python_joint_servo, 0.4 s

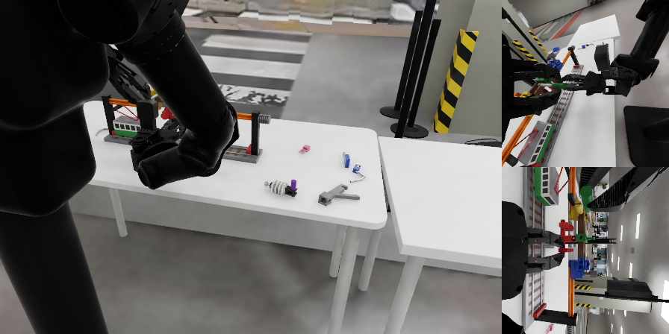R joints -27 -17 80 -65 -35 -30 -61, 561 -49 118, 100 -6 1, -6 -100 0, 12. L joints -78 48 -92 -98 -29 -28 -35, 483 37 208, 22 -57 -79, 5 82 -57, 15. Camera -420 -484 559, 84 19 -50, 22 -98 1
right.servo_j([-0.479, -0.291, 1.398, -1.137, -0.603, -0.522, -1.072])
right.gripper.move(0.012)
left.servo_j([-1.354, 0.842, -1.606, -1.716, -0.502, -0.492, -0.610])
left.gripper.move(0.015)

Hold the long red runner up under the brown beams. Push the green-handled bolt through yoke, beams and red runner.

right.servo_j([-0.491, -0.276, 1.388, -1.100, -0.616, -0.528, -1.049])
right.gripper.move(0.000)
left.gripper.move(0.000)
